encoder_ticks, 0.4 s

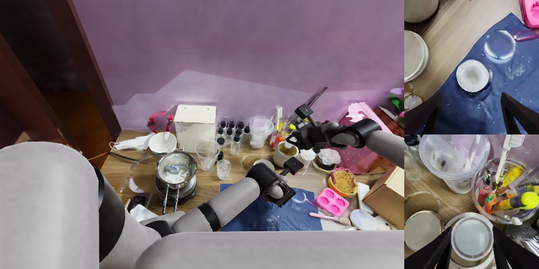R joints -20 55 -30 -91 38 24 -23, 581 -282 137, 57 38 -72, 57 -82 1, 41. L joints -1 -2 -56 -90 -1 57 -2, 407 -200 64, 32 -48 -82, -84 -54 -1, 63. Torso joints 698. Base. Camera 63 59 685, 70 0 -71, -1 -100 -1
1817,2672,1711,1018,2476,2325,1788,41,2034,2025,1414,1020,2031,2702,2025,63,698,0,0,2048

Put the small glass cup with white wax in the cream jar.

1821,2655,1711,1040,2459,2314,1782,0,2034,2005,1418,1059,2021,2680,2019,64,698,0,0,2048
